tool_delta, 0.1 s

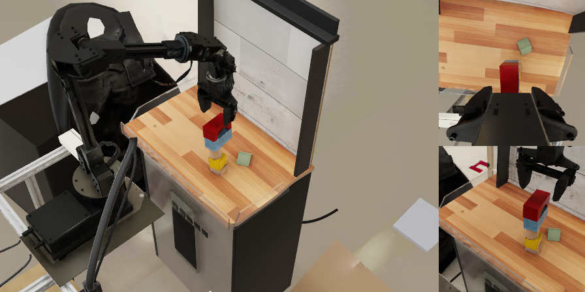R -4 815 854, 1 100 0, 76 -1 -65, 56. Camera 980, 0 73 68, 100 0 0

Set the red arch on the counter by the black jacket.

R500501505500499500500
